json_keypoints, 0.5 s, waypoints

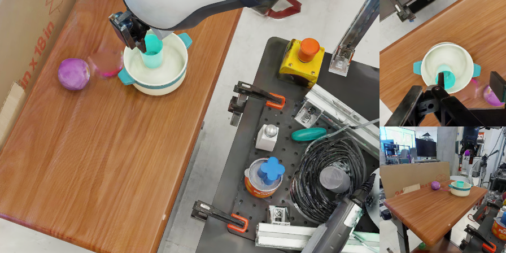R 504 -49 196, -2 6 -100, 46 89 4, 62. Camera 304 309 870, 13 -32 -94, -93 -37 0
{"arm": {"points": [507.4, -55.7, 315.4, 485.6, -85.1, 194.0, 523.3, -12.5, 197.2]}}

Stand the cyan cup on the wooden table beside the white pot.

{"arm": {"points": [536.6, -95.9, 235.5, 510.8, -127.7, 115.5, 562.9, -64.9, 115.4]}}
